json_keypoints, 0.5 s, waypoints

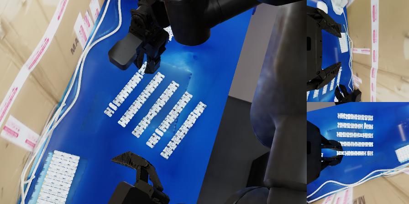R 278 -112 26, 5 16 -99, 95 -32 0, 16. L 264 211 200, 80 -16 -58, -16 -99 4, 95. Camera 131 246 987, 9 -27 -96, -95 -32 0
{"right": {"points": [271.1, -131.8, 144.0, 260.7, -106.5, 25.8, 294.4, -117.8, 25.8]}, "left": {"points": [168.4, 229.6, 269.6, 254.8, 154.4, 202.2, 273.6, 267.3, 197.5]}}

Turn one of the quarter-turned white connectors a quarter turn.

{"right": {"points": [285.8, -124.7, 152.9, 264.5, -115.9, 34.1, 294.4, -107.2, 33.5]}}
